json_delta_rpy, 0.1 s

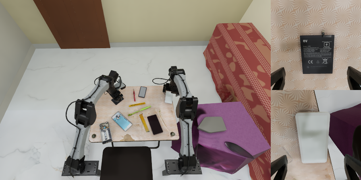R 493 -300 60, 0 -1 -100, -24 -97 1, 84. L 484 122 60, 13 -12 -98, -73 -68 -1, 89. Camera -81 -35 983, 55 1 -83, -1 -100 -1

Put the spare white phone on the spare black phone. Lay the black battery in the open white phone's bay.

{"right": {"grip": 0.85}, "left": {"position": {"x": 0.6, "y": -0.1, "z": -0.2}, "grip": 0.90}}
